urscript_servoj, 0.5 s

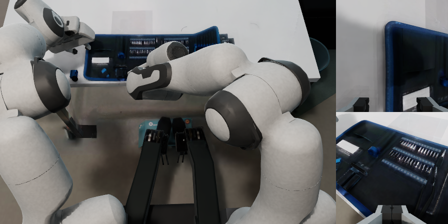R joints 20 33 13 -119 28 182 15, 583 81 60, 40 35 -85, 54 -84 -9, 1. L joints 21 42 -9 -89 -20 124 72, 677 353 53, 0 -40 -92, -1 -92 40, 52. Camera -18 29 986, 40 -1 -91, -3 -100 0
servoj([0.3504, 0.5710, 0.2326, -2.0738, 0.4879, 3.1823, 0.2571]) # right
rq_move(251) # right
servoj([0.3694, 0.7348, -0.1603, -1.5605, -0.3558, 2.1630, 1.2528]) # left
rq_move(84) # left

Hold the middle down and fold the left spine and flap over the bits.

servoj([0.3535, 0.6177, 0.2458, -2.0718, 0.4866, 3.2787, 0.2459]) # right
rq_move(255) # right
servoj([0.3932, 0.7845, -0.1879, -1.4760, -0.3895, 2.0820, 1.2666]) # left
rq_move(76) # left
